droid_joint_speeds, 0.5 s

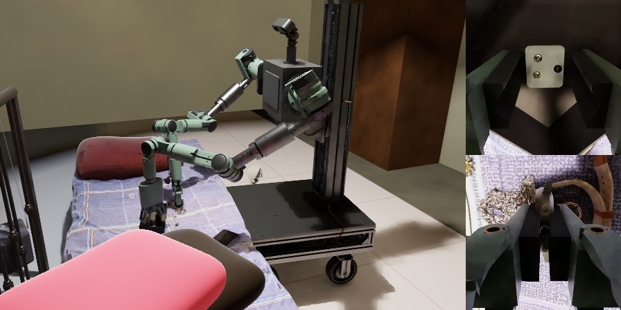R joints 151 -103 -106 -47 28 96 33, 551 26 46, -3 21 -98, 12 -97 -21, 5. L joints 30 96 -52 -45 -38 91 11, 664 186 25, 0 -1 -100, -83 -55 1, 33. Torso joints 293. Base. Camera 666 1674 858, -20 -92 -34, -98 21 0

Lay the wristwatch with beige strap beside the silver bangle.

[0.03, 0.01, 0.01, -0.07, 0.00, 0.09, 0.03, 1.00, -0.03, -0.02, -0.02, -0.11, -0.01, 0.12, -0.04, 0.57, 0.000, 0.000, 0.000, 0.000]
